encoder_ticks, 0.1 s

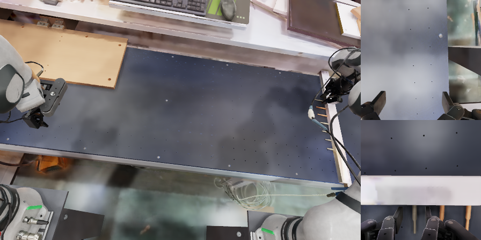R joints -12 56 -20 -79 22 130 55, 648 -784 21, 0 0 -100, -100 8 0, 39. L joints 17 -23 -28 -170 -20 149 102, 315 419 130, 0 -1 -100, -100 9 0, 89. Camera 0 1 838, 46 -6 -89, 9 -99 11
1914,2681,1816,1153,2304,3531,2679,39,2237,1789,1734,109,1819,3740,3214,89

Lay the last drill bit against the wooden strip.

1938,2613,1801,1099,2293,3515,2686,80,2237,1789,1734,109,1819,3740,3214,89
